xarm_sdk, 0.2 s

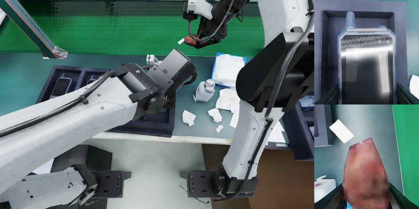R 441 -148 180, 8 35 -93, 99 -16 2, 42. L 266 -13 118, 47 -9 -88, -9 -99 6, 54. Camera 47 -3 546, 40 -1 -92, 0 -100 1
right.set_servo_cartesian([440.7, -147.7, 180.1, 178.8, -20.8, 81.1])
right.set_gripper_position(363)
left.set_servo_cartesian([265.7, -12.5, 118.5, 176.2, -28.5, -3.5])
left.set_gripper_position(468)

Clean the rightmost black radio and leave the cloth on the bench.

right.set_servo_cartesian([453.4, -154.3, 123.6, 180.3, -15.2, 93.9])
right.set_gripper_position(0)
left.set_servo_cartesian([263.9, -4.7, 116.3, 180.7, -28.6, -5.6])
left.set_gripper_position(113)
